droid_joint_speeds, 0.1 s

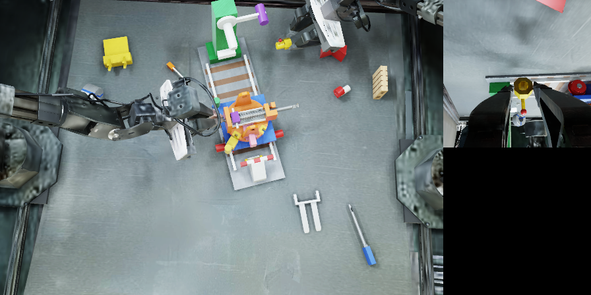R joints -56 17 15 37 54 86, 291 -128 71, -16 47 -87, -95 -31 1, 21. L joints 7 0 46 -27 -22 19, 86 23 114, 25 -85 -47, 96 29 -2, 0. Camera -184 7 948, 25 1 -97, 5 -100 1

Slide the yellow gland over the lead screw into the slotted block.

[0.07, -0.37, 0.41, 0.02, -0.06, 0.04, 0.99, 0.00, 0.00, 0.00, 0.00, 0.00, 0.00, 1.00]
